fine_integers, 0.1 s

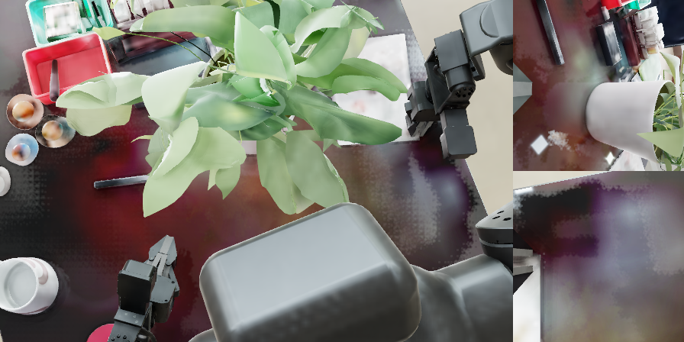R 277 -351 26, -16 11 -98, 26 96 7, 9. L 212 141 113, 67 -47 -57, -57 -82 0, 0. Camera 77 35 1153, 19 -7 -98, -34 -94 0
27651,-35146,2636,-3862,-29400,-1396,925,21230,14062,11283,24437,-7701,12800,0

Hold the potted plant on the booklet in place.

31770,-35710,2764,-3697,-29570,-1383,0,20974,13971,11103,24461,-7689,12729,0
